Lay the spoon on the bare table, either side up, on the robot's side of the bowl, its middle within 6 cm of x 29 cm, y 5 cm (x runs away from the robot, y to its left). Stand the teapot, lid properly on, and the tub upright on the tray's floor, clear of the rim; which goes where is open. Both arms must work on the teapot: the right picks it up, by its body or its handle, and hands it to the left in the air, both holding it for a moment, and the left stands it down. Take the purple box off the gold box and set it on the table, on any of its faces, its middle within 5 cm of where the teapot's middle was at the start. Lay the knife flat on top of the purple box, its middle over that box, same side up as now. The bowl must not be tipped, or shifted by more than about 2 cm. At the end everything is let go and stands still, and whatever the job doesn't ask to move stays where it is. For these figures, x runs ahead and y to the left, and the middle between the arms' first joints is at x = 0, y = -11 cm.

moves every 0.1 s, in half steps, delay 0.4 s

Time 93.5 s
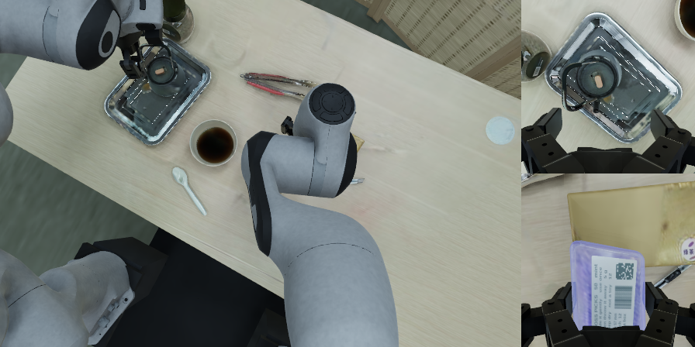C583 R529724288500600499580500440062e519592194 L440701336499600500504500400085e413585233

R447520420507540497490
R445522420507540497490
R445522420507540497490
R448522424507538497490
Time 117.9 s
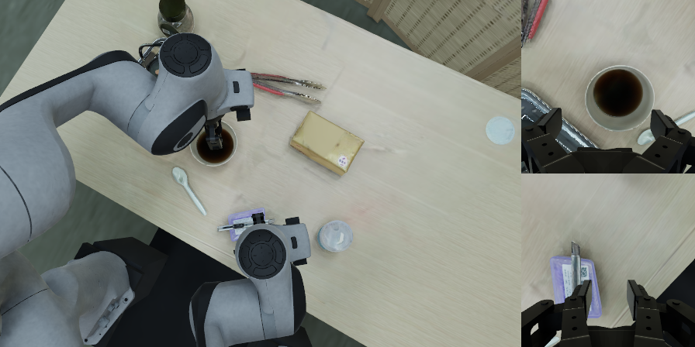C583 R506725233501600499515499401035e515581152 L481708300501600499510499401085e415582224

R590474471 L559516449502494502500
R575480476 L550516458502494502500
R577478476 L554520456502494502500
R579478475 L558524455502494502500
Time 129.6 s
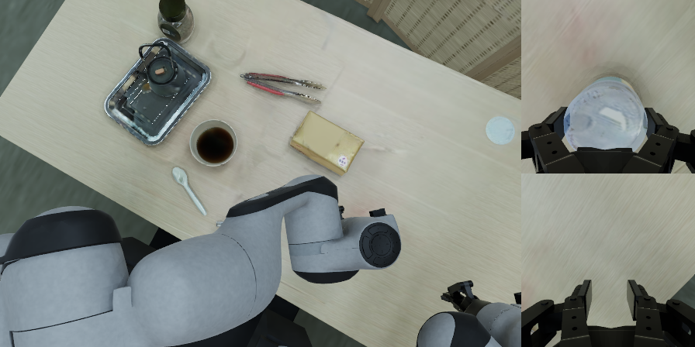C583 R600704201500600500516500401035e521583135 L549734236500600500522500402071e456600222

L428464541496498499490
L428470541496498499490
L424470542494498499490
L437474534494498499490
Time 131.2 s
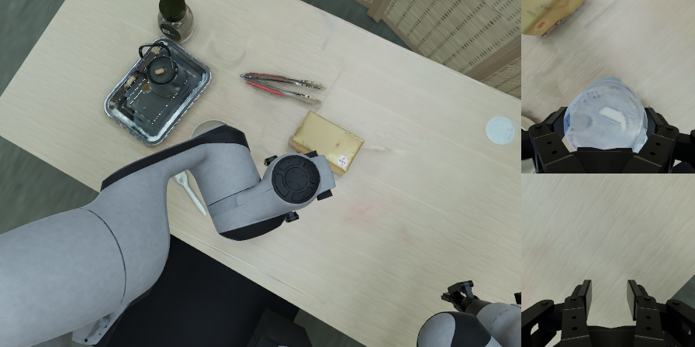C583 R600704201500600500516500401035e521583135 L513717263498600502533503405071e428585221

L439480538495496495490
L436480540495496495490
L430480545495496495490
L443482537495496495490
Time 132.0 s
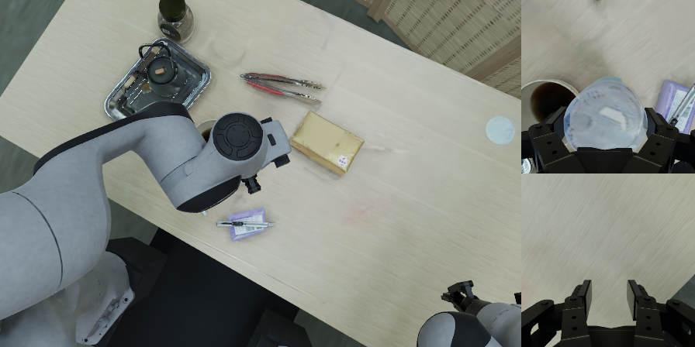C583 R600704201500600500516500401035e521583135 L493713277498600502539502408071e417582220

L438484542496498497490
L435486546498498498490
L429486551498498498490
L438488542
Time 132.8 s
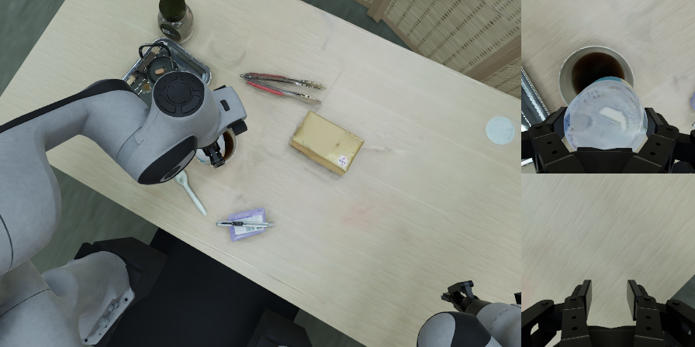C583 R600704201500600500516500401035e521583135 L474712291499600500545500411071e410581219

L435492548500500498490
L432494551500500500490
L428496557502500500490
L439496551
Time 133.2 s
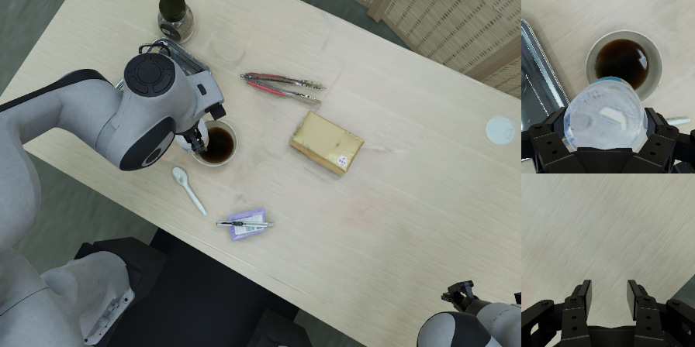C583 R600704201500600500516500401035e521583135 L464712297499600500548500412071e407581219

L438500554502500500490
L437504560502500500490
L429508569502498500490
L442510565
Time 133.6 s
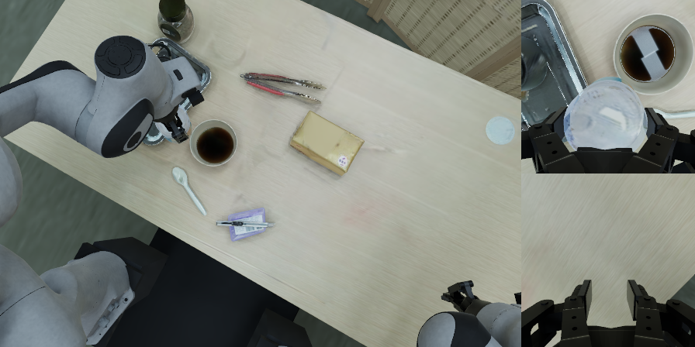C583 R600704201500600500516500401035e521583135 L454712303500600499550500414071e406581220

L442522569
L443536572502500502490
L440548577
L452546569
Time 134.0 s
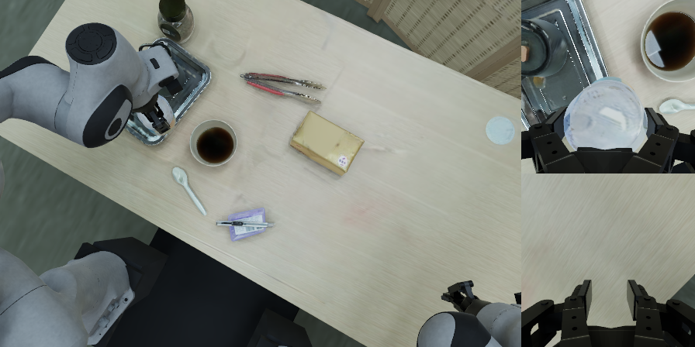C583 R600704201500600500516500401035e521583135 L444712308500600499553499415071e405581221

L472558556498500500490
L490564545
L502568537
L503558533
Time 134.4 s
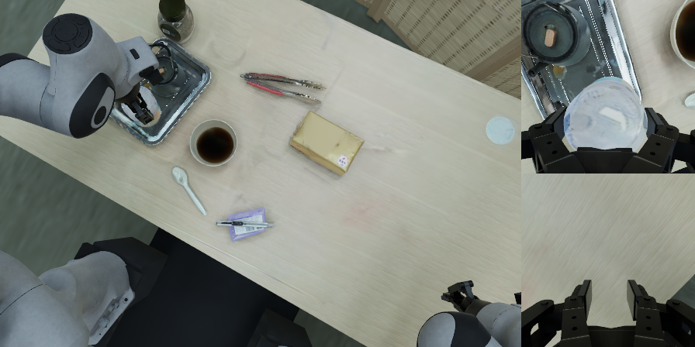C583 R600704201500600500516500401035e521583135 L434715314500600500554500416071e406582224

L505552531
L509544530
L511538530
L509530530
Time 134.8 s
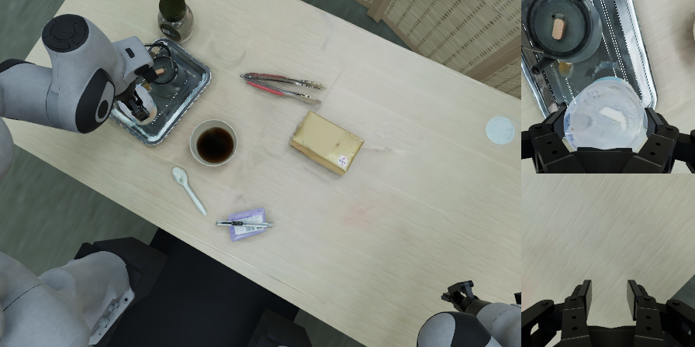C583 R600704201500600500516500401035e521583135 L431722317500600500555500416071e410584231

L509528530
L507528530
L507530530
L508532528
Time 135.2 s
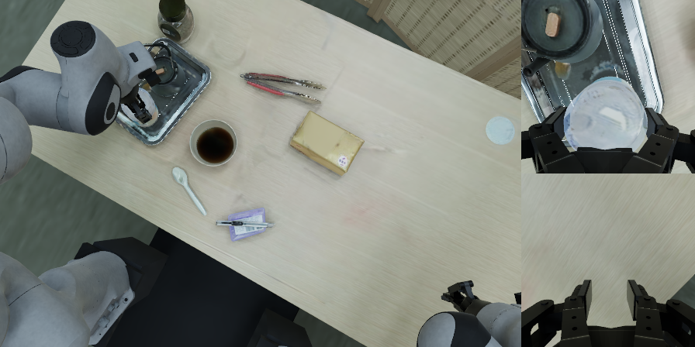C583 R600704201500600500516500401035e521583135 L431728317499600499555500416071e413585235

L508532528
L506526527
L505520529
L505516529
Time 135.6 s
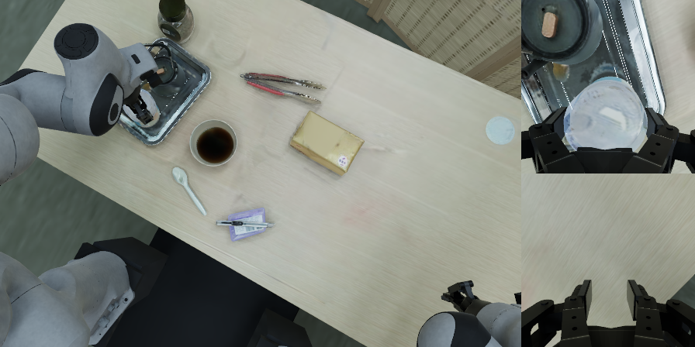C583 R600704201500600500516500401035e521583135 L431730317500600499555500416071e415586237

L507514530
L507514530
L504514525
L501512518
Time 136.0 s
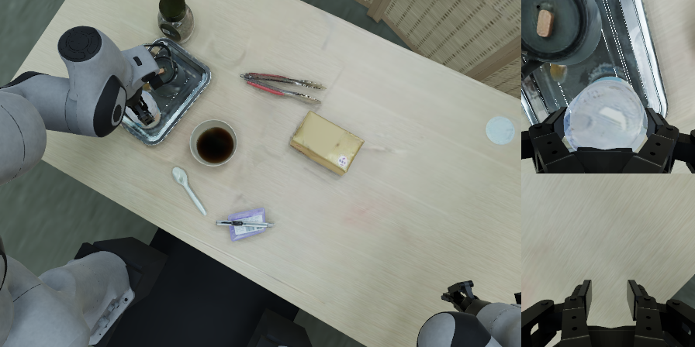C583 R600704201500600500516500401035e521583135 L431732317499600499554500416071e416587238

L501508508
hold
L502496498
L501496494
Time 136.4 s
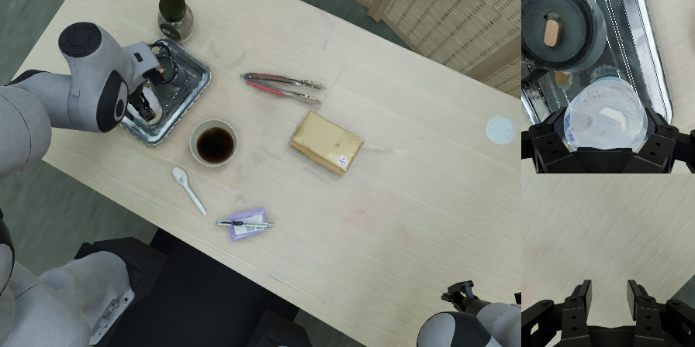C583 R600704201500600500516500401035e521583135 L432733320500600500554500416071e417588240

L501496494
L499496494
L499496494
L499496494
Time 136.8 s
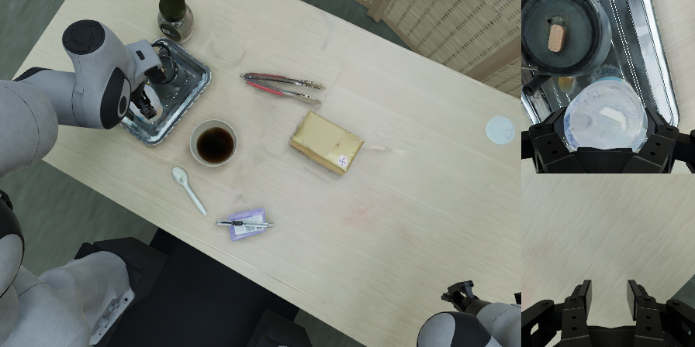C583 R600704201500600500516500401035e521583135 L432734321500600499554500416071e419589242

L499496494
L499496494
L499496494
L499496494
L499496494
L501496494
L501496496
L501496496
L500496498
L500496500
L502496502
L501496504
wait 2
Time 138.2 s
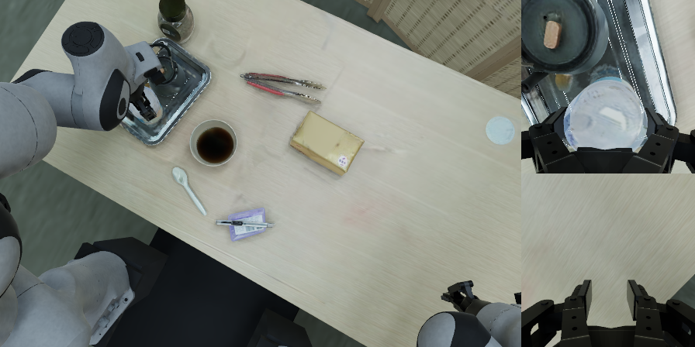C583 R600704201500600499516500401035e521583135 L432734320500600499554499416071e418588241

hold
hold
L500500502500500502515
L500500502500500502515
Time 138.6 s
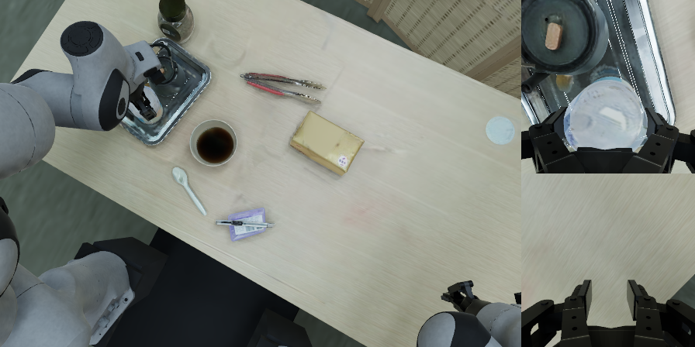C583 R600704201500600499516500401035e521583135 L432733320500600500554499416071e418588241

L500500502500500502515
L500500502500500502511
L500466502
L500434502
L500388500
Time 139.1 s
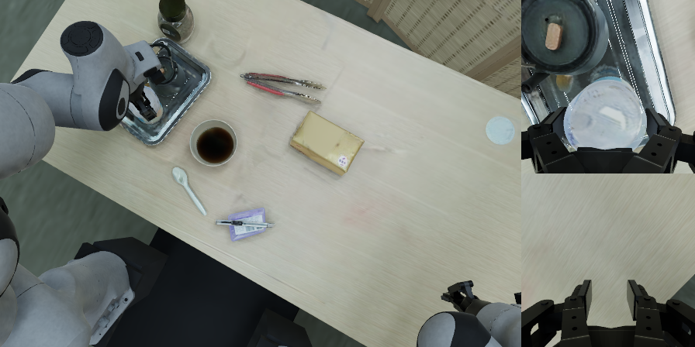C583 R600704201500600499516500401035e521583135 L432733320500600500554499416079e418588241

L500354498
L501352496
L499366496
L495414493
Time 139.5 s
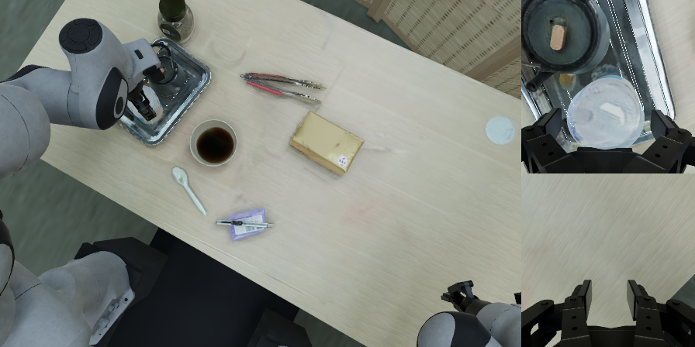C583 R600704201500600499516500401035e521583135 L432730321499600500553500415085e416587238

L493460495
L492492497
L490510498499498506500
L490512498499498506500
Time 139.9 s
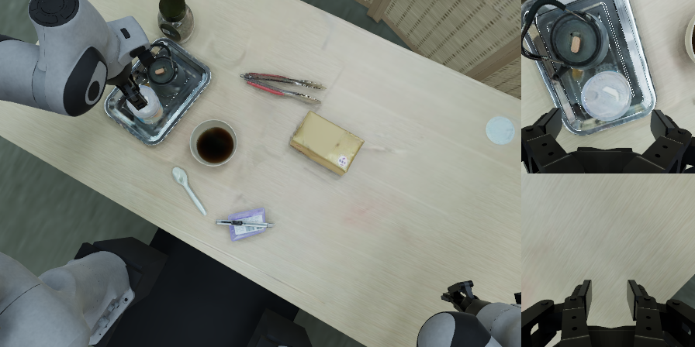C583 R600704201500600499516500401035e521583135 L433709321501600500553499415085e406582226

L490512498499498506500
L492510501
L496508501
L497506504
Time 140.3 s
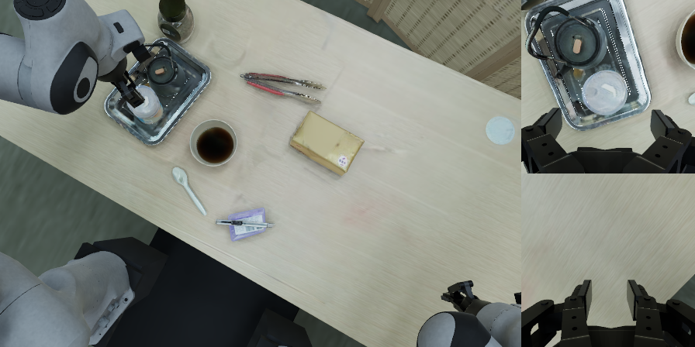C583 R600704201500600499516500401035e521583135 L433704321502600500553499415085e403582222

L497506504
L499504504
L499502506
L501500506
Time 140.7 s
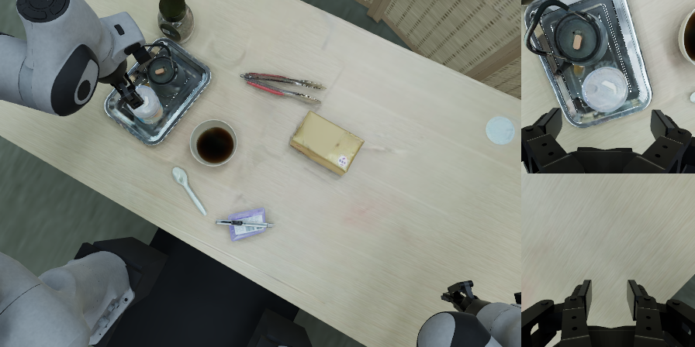C583 R600704201500600499516500401035e521583135 L432705320500600500554500416085e403582222

L501498506
L503496507
L503496507
L503498507
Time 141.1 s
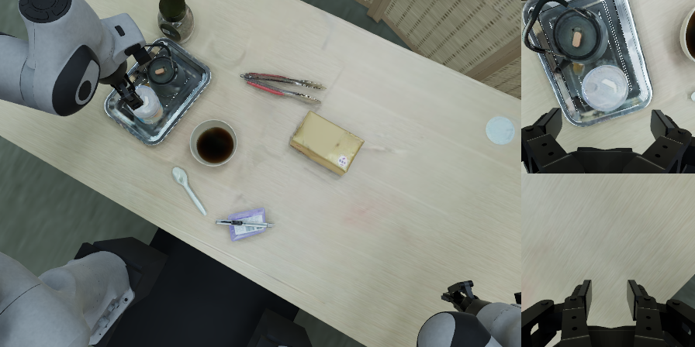C583 R600704201500600500516500401035e521583135 L431706320500600500554500416085e404582223

hold
hold
hold
hold
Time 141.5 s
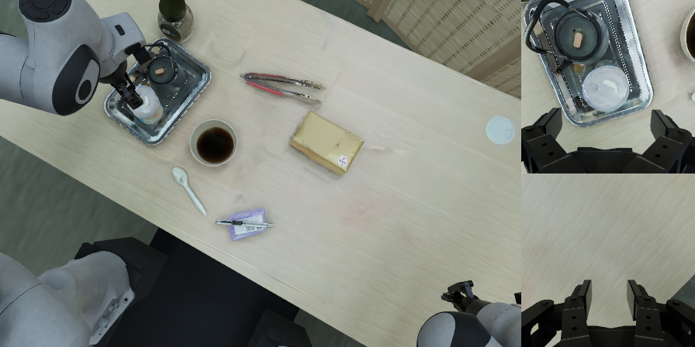C583 R600704201500600500516500401035e521583135 L432706320500600500554500416085e404582223

hold
hold
hold
hold
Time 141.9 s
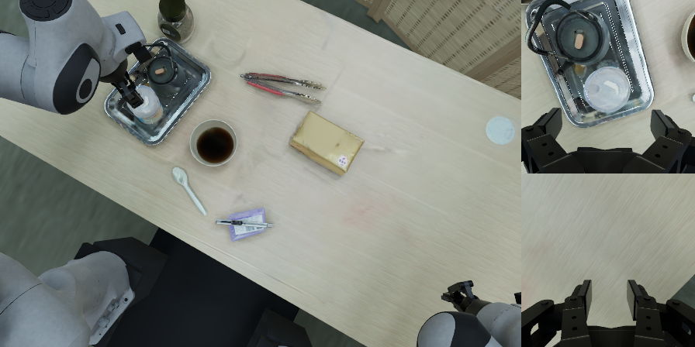C583 R600704201500600500516500401035e521583135 L432706321500600500554500416085e404582223

hold
hold
hold
hold
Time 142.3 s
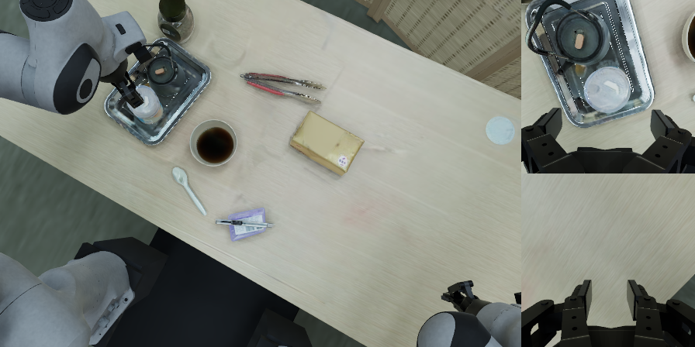C583 R600704201500600500516500401035e521583135 L432706321500600500554500416085e404582223

hold
hold
hold
hold
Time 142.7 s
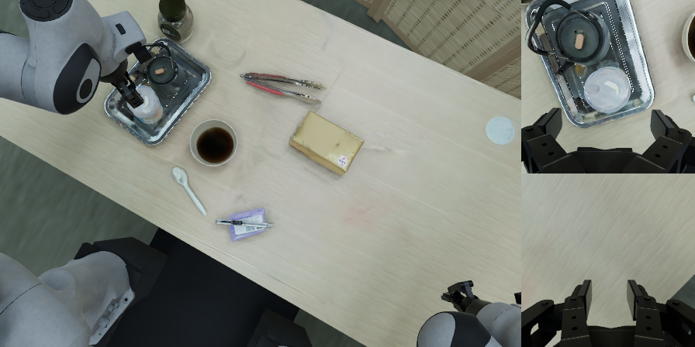C583 R600704201500600500516500401035e521583135 L432706321500600500554500416085e404582223

hold
hold
hold
hold
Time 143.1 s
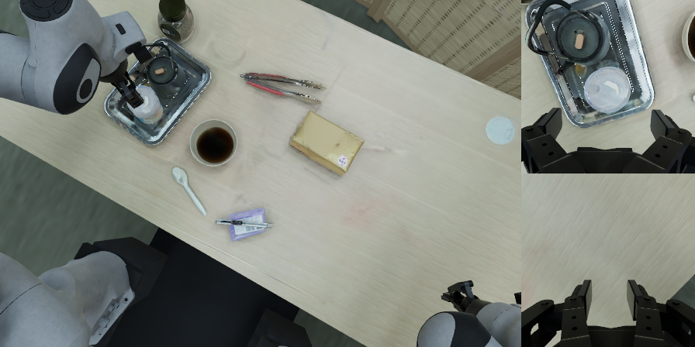C583 R600704201500600500516500401035e521583135 L432706321500600500554500416085e404582223

done
